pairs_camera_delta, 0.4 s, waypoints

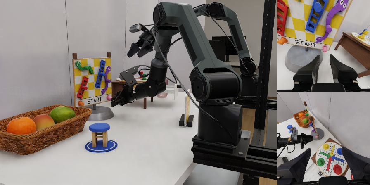R -20 -178 1189, -64 72 -26, -48 -11 87, 96. L -90 24 1046, -66 20 72, 63 -38 68, 29. Camera 282, 0 -98 -18

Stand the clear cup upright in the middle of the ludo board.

R: position x=+96 y=+33 z=+117 rotation rx=+6.3 ry=+15.7 rz=-12.1 grip=+4 | L: position x=+0 y=+0 z=+0 grip=+1
